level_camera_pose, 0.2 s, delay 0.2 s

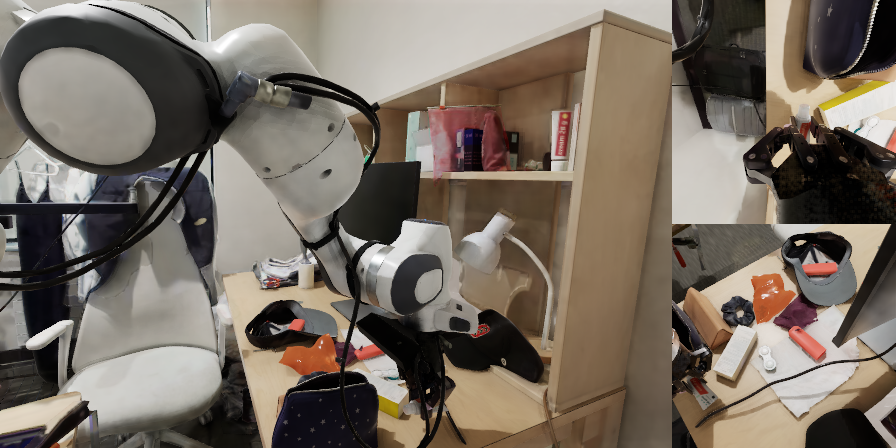R 163 414 546, 4 100 4, -45 -1 89, 28. Camera 469, 0 14 99, 100 -2 0
R541604387504600504455499589028

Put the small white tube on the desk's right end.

R541610387507600504451500587000
